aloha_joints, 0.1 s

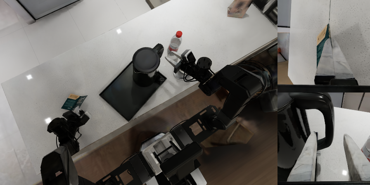R joints 4 110 -17 -83 14 -3, 410 -273 208, 94 29 -19, 29 -96 0, 40. L joints 0 118 -40 -41 -23 81, 438 277 106, 71 -39 -59, -68 -16 -72, 1. Camera 174 56 955, 20 -12 -97, -51 -86 0
[-0.005, 2.061, -0.695, -0.717, -0.407, 1.412, 0.01, 0.068, 1.922, -0.305, -1.445, 0.238, -0.048, 0.39]

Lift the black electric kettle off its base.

[-0.008, 2.034, -0.708, -0.687, -0.406, 1.406, 0.00, 0.069, 1.927, -0.300, -1.444, 0.236, -0.047, 0.40]
